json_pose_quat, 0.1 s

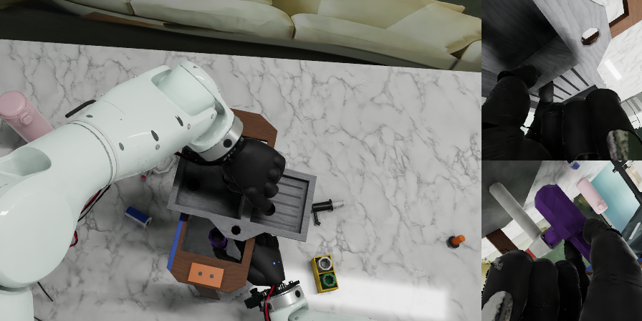R 353 28 143, 13 99 0, -99 13 -4, 21, tips 17 -134 186, 13 -161 183, -10 -138 116, 10 -132 107, 20 -121 92. L 413 -28 263, -31 21 -93, -11 -98 -18, 13, tips 4 142 189, 5 165 192, -10 135 108, 3 134 100, 19 124 93. Camera 168 -31 1122, 34 3 -94, 8 -100 0
{"right": {"position": [0.353, 0.028, 0.143], "rotation": [0.541, -0.477, 0.520, 0.457], "gripper": 0.021, "thumb": [0.017, -0.134, 0.186], "index": [0.013, -0.161, 0.183], "middle": [-0.010, -0.138, 0.116], "ring": [0.010, -0.132, 0.107], "little": [0.020, -0.121, 0.092]}, "left": {"position": [0.413, -0.028, 0.263], "rotation": [0.101, -0.980, 0.040, 0.164], "gripper": 0.013, "thumb": [0.004, 0.142, 0.189], "index": [0.005, 0.165, 0.192], "middle": [-0.010, 0.135, 0.108], "ring": [0.003, 0.134, 0.100], "little": [0.019, 0.124, 0.093]}}

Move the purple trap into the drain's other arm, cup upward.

{"right": {"position": [0.353, 0.027, 0.143], "rotation": [0.535, -0.472, 0.526, 0.462], "gripper": 0.000}, "left": {"rotation": [0.100, -0.981, 0.040, 0.164], "gripper": 0.000, "thumb": [0.003, 0.142, 0.189], "index": [0.005, 0.165, 0.193]}}
